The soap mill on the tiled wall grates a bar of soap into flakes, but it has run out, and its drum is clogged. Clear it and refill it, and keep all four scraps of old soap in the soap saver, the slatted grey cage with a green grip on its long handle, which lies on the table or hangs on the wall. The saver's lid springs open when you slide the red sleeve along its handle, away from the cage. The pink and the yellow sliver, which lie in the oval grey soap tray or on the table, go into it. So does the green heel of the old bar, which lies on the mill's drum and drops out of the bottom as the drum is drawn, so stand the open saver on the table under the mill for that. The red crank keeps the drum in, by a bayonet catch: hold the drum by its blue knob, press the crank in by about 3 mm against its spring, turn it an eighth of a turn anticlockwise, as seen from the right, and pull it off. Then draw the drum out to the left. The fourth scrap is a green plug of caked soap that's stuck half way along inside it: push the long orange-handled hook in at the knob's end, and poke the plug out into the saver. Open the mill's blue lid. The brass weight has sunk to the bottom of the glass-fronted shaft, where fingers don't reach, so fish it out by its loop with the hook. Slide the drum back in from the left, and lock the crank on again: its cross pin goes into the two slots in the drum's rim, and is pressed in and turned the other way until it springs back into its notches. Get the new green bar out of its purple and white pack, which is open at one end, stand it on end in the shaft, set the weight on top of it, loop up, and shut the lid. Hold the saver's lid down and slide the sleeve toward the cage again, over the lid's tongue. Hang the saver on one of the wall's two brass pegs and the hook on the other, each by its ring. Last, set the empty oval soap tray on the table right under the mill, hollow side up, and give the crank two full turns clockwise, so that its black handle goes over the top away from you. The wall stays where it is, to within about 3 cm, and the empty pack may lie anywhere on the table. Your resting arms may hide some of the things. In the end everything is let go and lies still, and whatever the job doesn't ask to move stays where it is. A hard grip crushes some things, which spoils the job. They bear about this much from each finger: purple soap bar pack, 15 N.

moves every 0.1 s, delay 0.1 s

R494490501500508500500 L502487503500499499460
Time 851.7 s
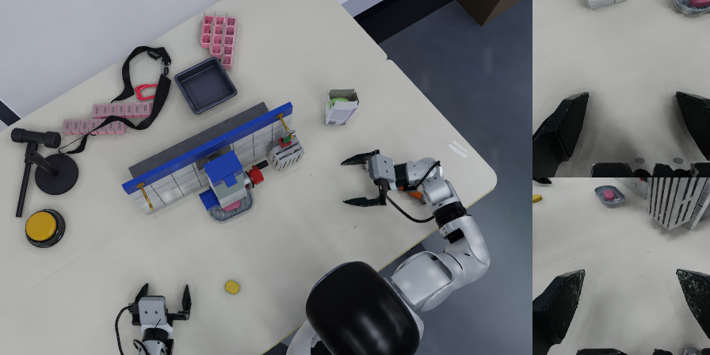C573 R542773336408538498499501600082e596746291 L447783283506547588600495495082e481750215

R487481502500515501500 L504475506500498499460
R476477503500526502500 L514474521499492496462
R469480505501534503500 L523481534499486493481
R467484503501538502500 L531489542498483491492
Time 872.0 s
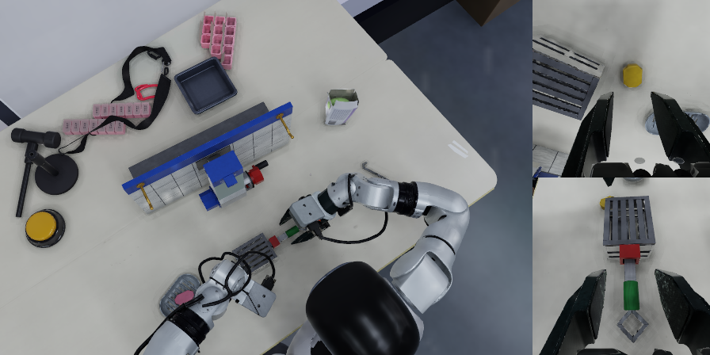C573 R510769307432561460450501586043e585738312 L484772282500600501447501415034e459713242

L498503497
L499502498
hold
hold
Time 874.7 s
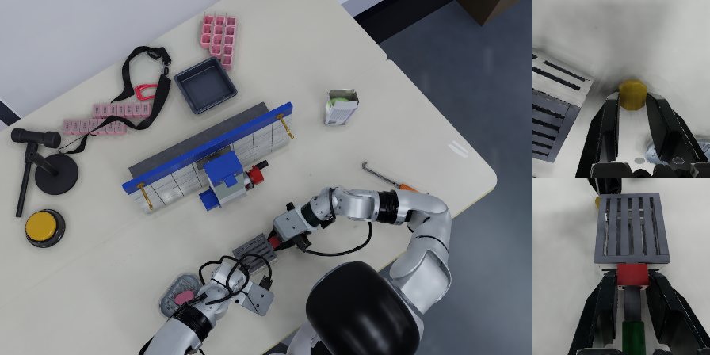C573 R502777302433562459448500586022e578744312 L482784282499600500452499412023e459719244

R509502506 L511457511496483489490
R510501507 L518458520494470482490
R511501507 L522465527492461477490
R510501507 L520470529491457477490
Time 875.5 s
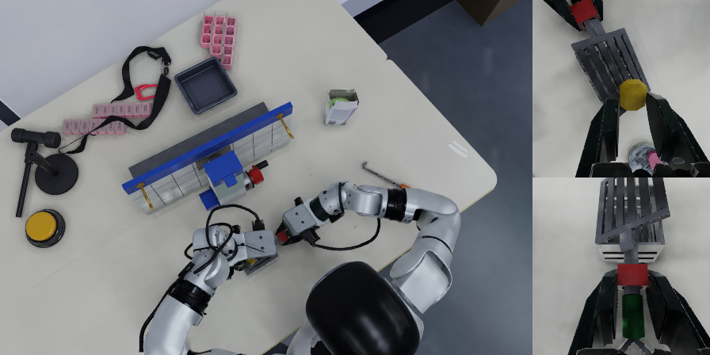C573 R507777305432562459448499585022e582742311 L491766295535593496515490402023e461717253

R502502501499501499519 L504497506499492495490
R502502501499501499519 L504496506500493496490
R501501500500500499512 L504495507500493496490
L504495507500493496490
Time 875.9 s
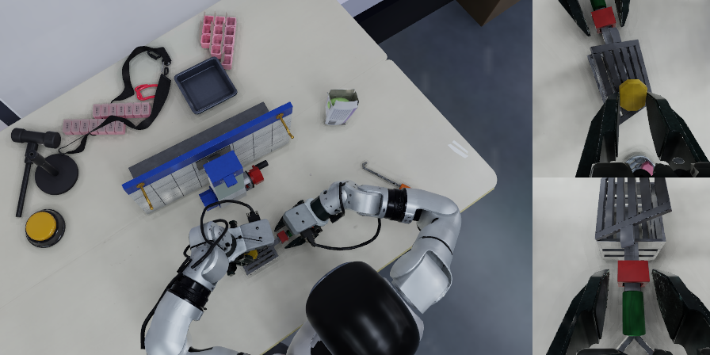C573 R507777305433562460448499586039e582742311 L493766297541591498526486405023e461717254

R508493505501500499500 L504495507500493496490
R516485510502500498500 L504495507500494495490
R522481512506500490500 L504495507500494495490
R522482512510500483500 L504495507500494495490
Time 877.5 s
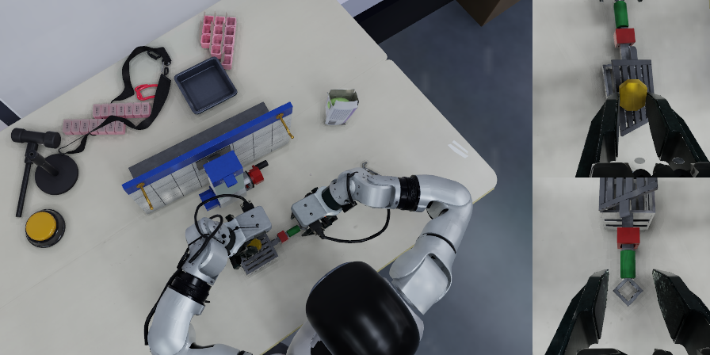C573 R516771311444577468449499586039e585733315 L495765300549587504540481410023e462719256

hold
hold
hold
L495494505
L491489510
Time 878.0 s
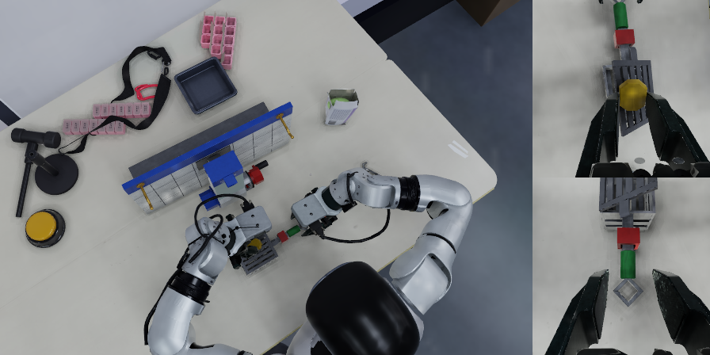C573 R516771311444577468449499586039e585733315 L495764301549587503539481410023e462718256

L488486513
L487487513
L490493508
L495499503
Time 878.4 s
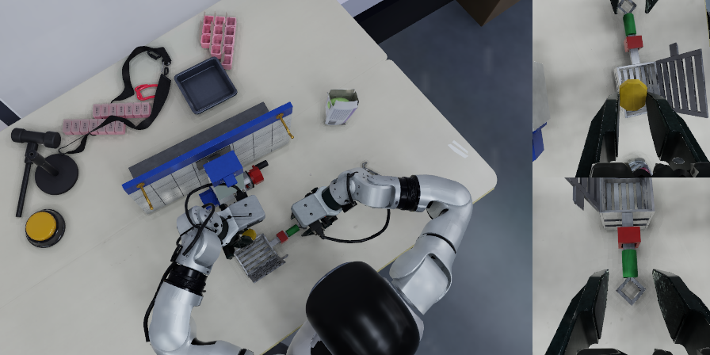C573 R516771311444577468449499586039e585733315 L491759305550587504540482410023e463716258

L498502499
L499502499
L499502500
L499502500
hold
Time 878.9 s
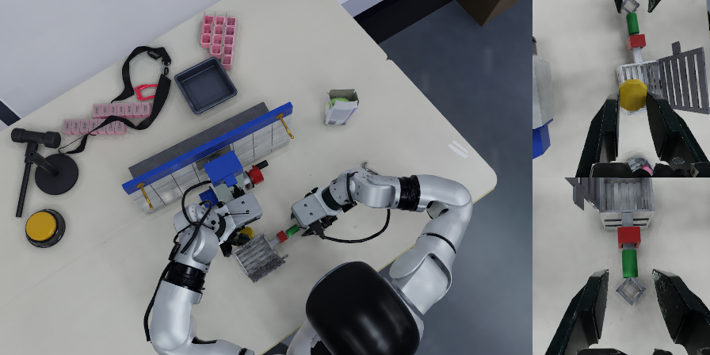C573 R516771311444577468449499586039e585733315 L491759305549587504539481410023e463715259

hold
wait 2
L505509495
L510518489499499500490
L513524485
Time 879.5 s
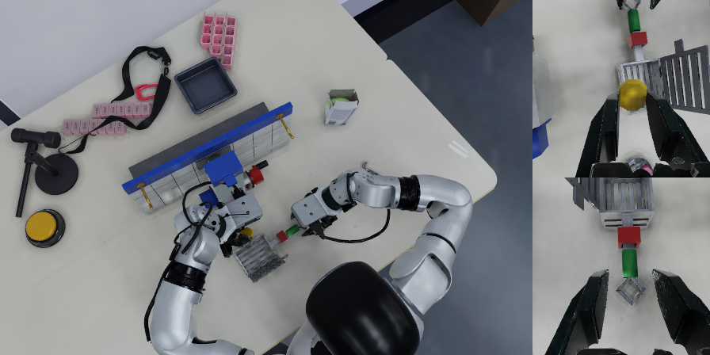C573 R516771311444577468449499586039e585733315 L492762304548587504540481410023e463717258

L514525485499498500490
L513524487
L512523489
L510521493
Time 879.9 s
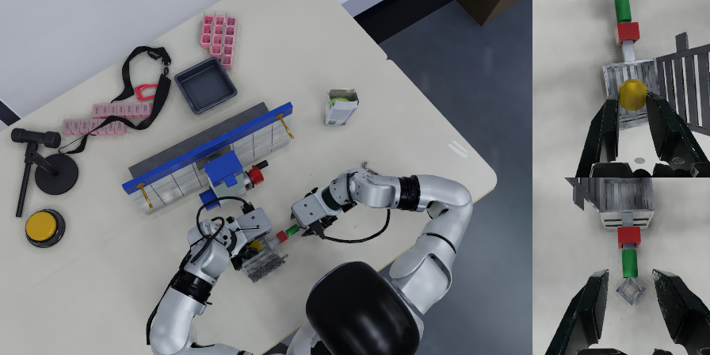C573 R516771311444577468449499586039e585733315 L495771300548588504542481411023e463722256

L509521495
L507521497
L506521497
L503514498
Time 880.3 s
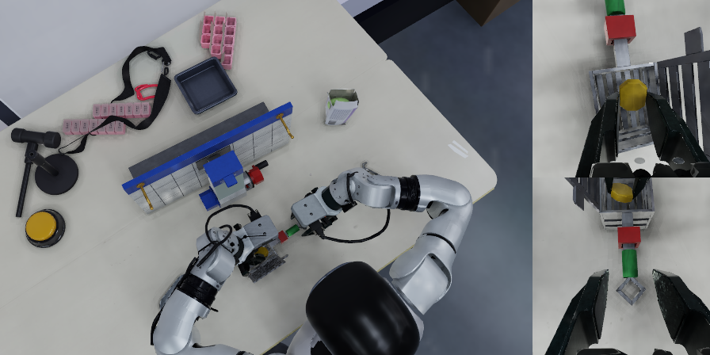C573 R516771311444577468449499586039e585733315 L498777298549587503542480411023e463725255

L501507499
L501503499
L501502499
L501502499
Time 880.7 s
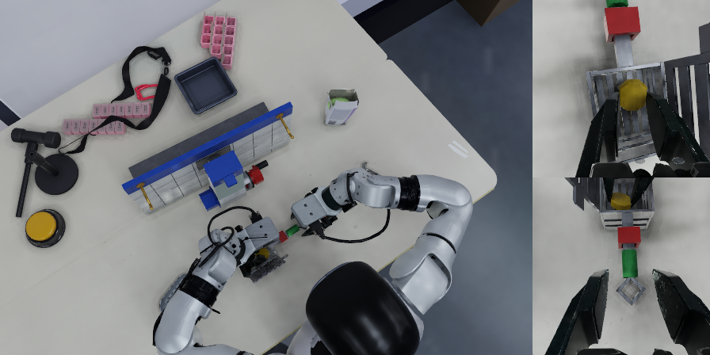C573 R516771311444577468449499586039e585733315 L499779298548587504542481411023e463727255

L501502499
L501501499
hold
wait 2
L500500499500500500514
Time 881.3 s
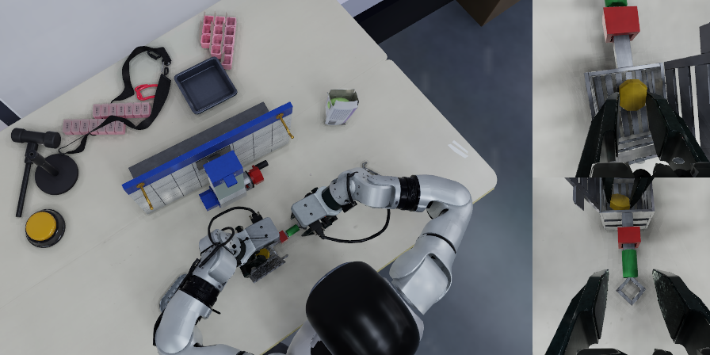C573 R516771311444577468449499586039e585733315 L499780298549587504542480411023e463727255

L500500500500500500507
hold
hold
hold
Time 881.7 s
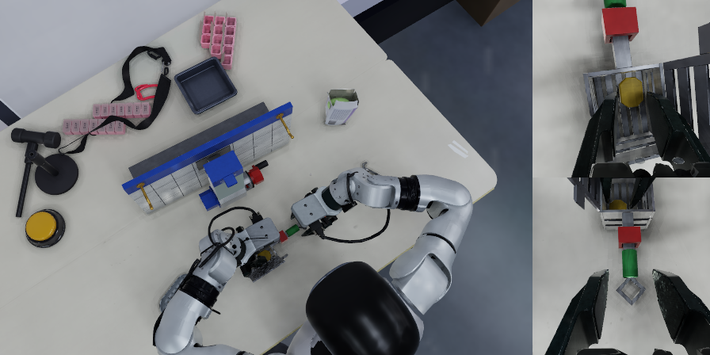C573 R516771311444577468449499586039e585733315 L499780298549587504542481411026e463727255

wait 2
L496488500
L492474501
L486465500500500502508
L483464498501501503507
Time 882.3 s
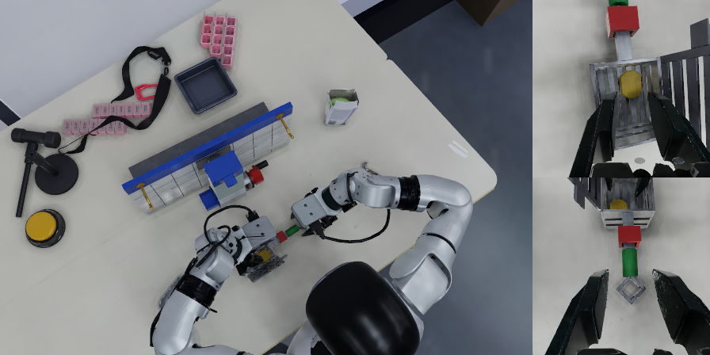C573 R516771311444577468449499586039e585733315 L495774298546589503543481412031e462723254

L470480486500502509500
L460494477500503514500
L453504471500505518500
L454506471500507519500
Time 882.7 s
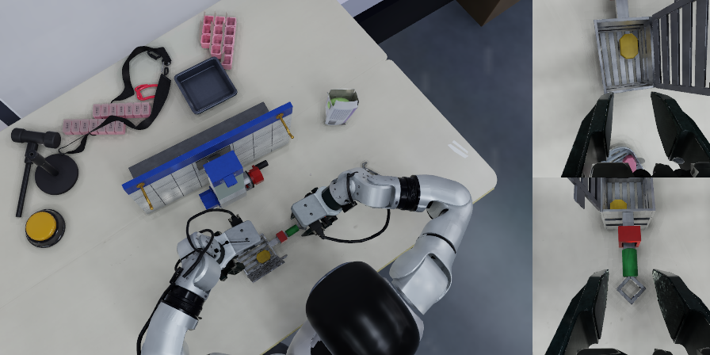C573 R516771311444577468449499586039e585733315 L482770291534594502544486411034e460716247

L452506471500506520500
L452506471500506520500
L451507471500506520500
L451507470499506520500
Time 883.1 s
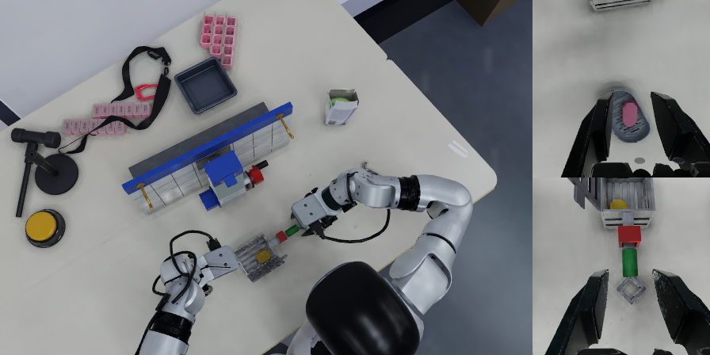C573 R516771311444577468449499586039e585733315 L465772280511599500542496409034e459712237

L469505482499505513500
L486502493500503506500
L497501500
hold
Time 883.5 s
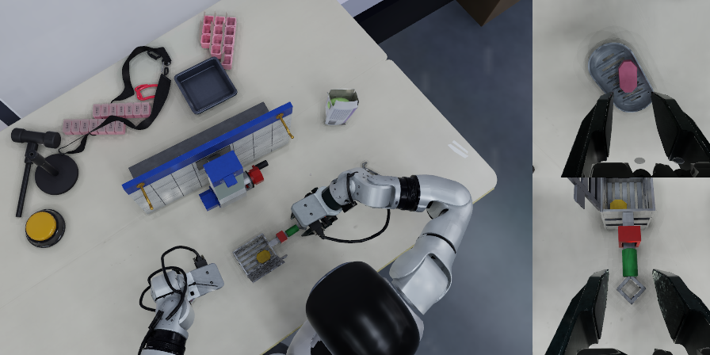C573 R516771311444577468449499586039e585733315 L457773276500600500538499408034e459711232

L498500499
hold
hold
hold
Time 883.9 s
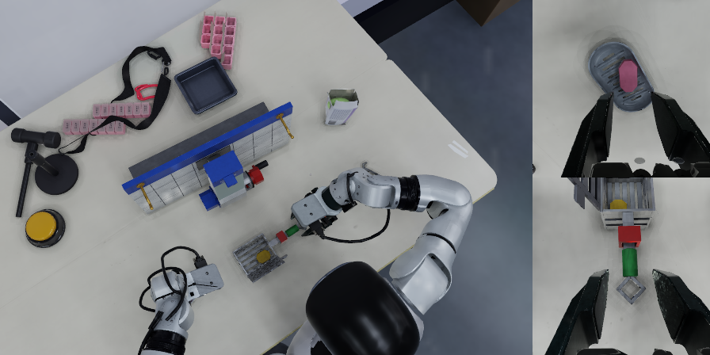C573 R516771311444577468449499586039e585733315 L457773276500600500538500408034e459711232

hold
L495510500500497500500
L491519500500494500500
L491525501500494500500
L494524501500497500500
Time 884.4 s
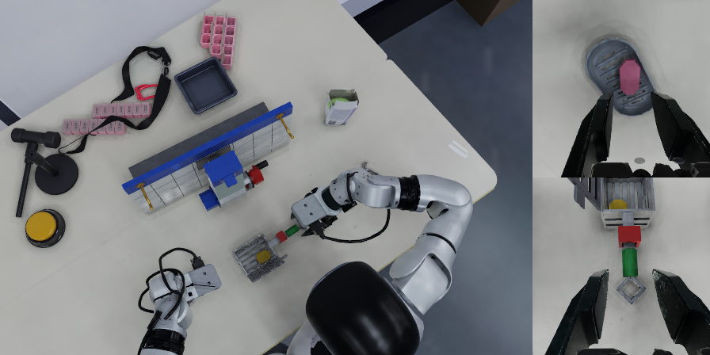C573 R516771311444577468449499586039e585733315 L455778276500600499542499409034e459713233

L497518501
L498513501
L499507501
L500503501
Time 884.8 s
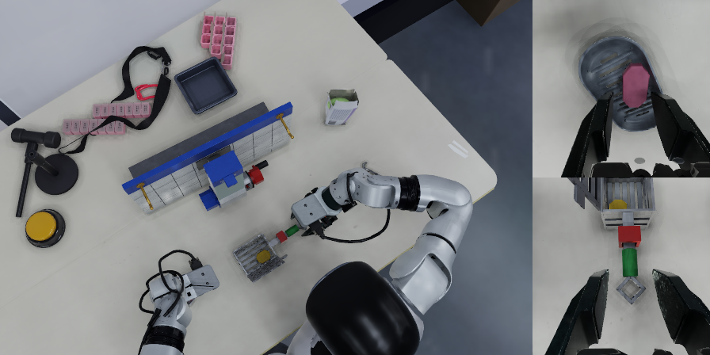C573 R516771311444577468449499586039e585733315 L454783276500600499543499410034e459716234

hold
hold
L500502500500500500479
L500502500500500500479
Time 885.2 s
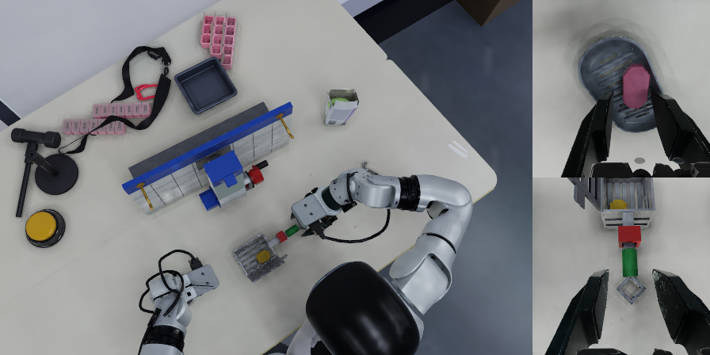C573 R516771311444577468449499586039e585733315 L454783276500600500543500410030e459716235

L501502499500500500487
L502502499500500500493
L502502499500500500493
L501501499500499500493
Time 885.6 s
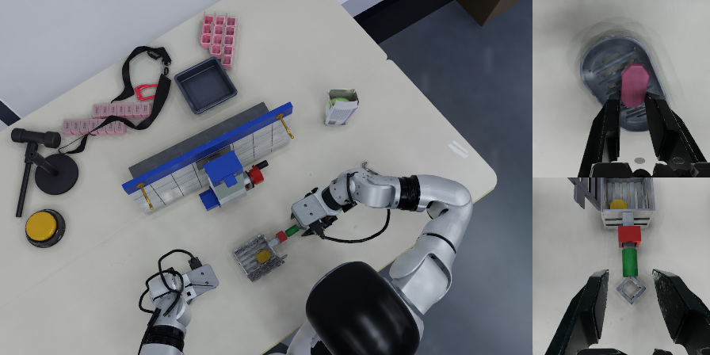C573 R516771311444577468449499586039e585733315 L454783276500600500543500410021e459716235

L501501499
L501502498
L501502499
L501502499
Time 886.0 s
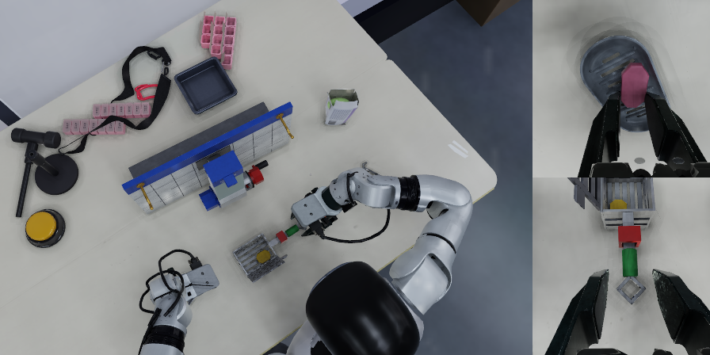C573 R516771311444577468449499586039e585733315 L454783276499600500544501410021e459715234

L501502499
L501501499
L501502499
L502502499
L502502499
L502502499
L502501499
L501501499
L501502499
L503485500499500498490
L506468501
L525463513500500489490
L544468525502499481490
L556474531502498475490
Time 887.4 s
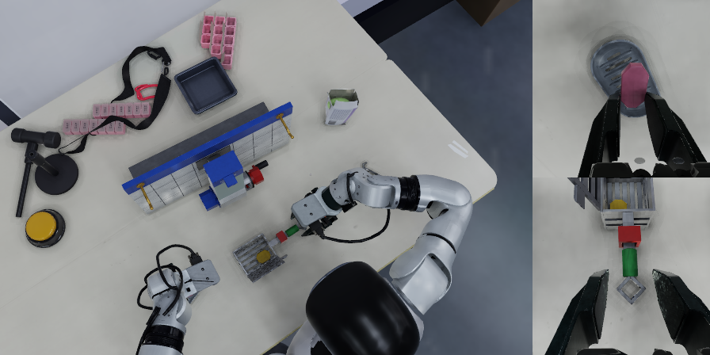C573 R516771311444577468449499586039e585733315 L460774280509600500543496410021e459713236

L557475532502497475490
L558476533501498475490
L557477533501497475490
L548488527502498482490
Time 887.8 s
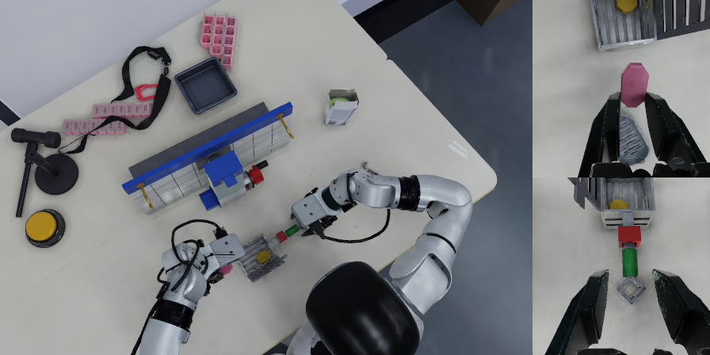C573 R516771311444577468449499586039e585733315 L481768291537593500541483410021e459715246

L538499521502497490490
L528509514501498496490
L523513510
L515515506
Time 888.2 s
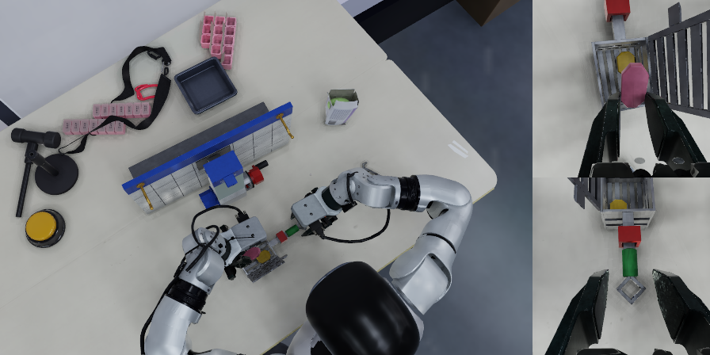C573 R516771311444577468449499586039e585733315 L492770296545589501542480411021e461719252

L510516502
L507517500
L506517500
L503510502
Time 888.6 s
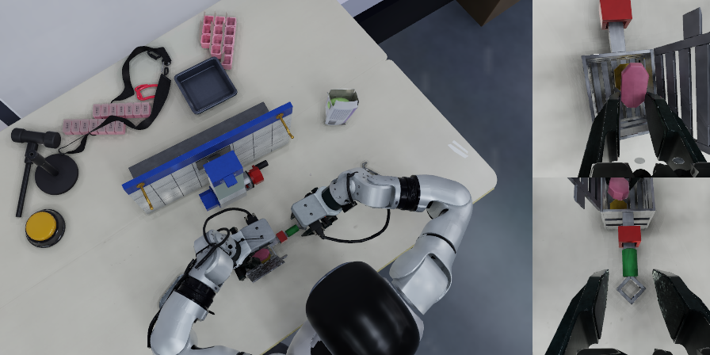C573 R516771311444577468449499586039e585733315 L496778296546589501543479412021e462724254

L501503503
L500498502
L501497502
L501497502
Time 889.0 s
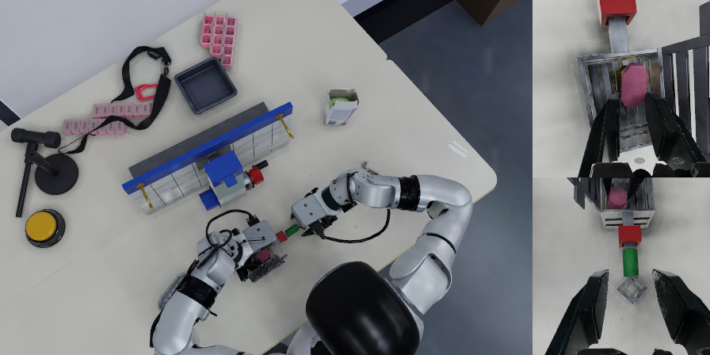C573 R516771311444577468449499586039e585733315 L496780296546589502543480412021e463725255

L501497502
L501497501
L501497501
L501497501
L500498501
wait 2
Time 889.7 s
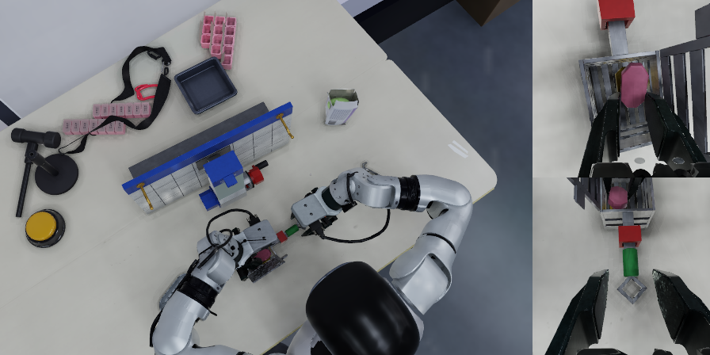C573 R516771311444577468449499586039e585733315 L497779296546589502542480412021e463725255

hold
L500500500500500500514
L500500500500500500506
hold
hold
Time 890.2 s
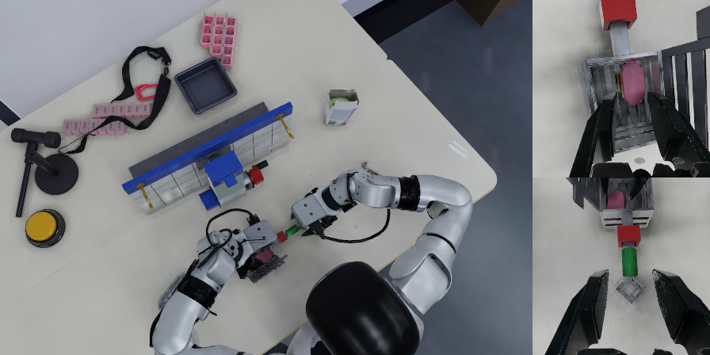C573 R516771311444577468449499586039e585733315 L497779296546589502542480412027e463725255

hold
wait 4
L496485501
L491471502
R495506498500498499500 L488458506507498498473
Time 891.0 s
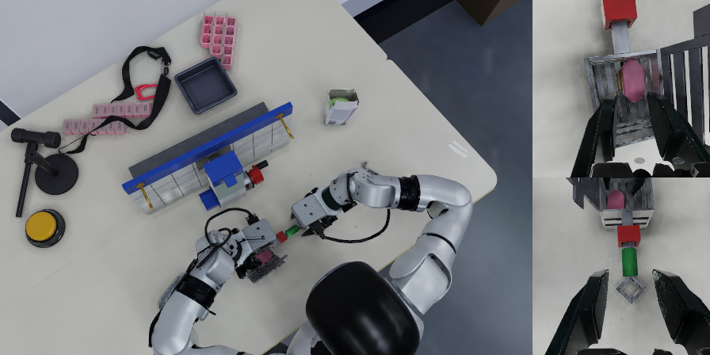C573 R516771311444577468449499586039e584733315 L495776297545589502542481411027e462723254

R490513495499496499500 L488454508513497495473
R488516494499497499500 L489452514526494491486
R491517495 L490450521537492489500
R493513497 L490450524543490487500
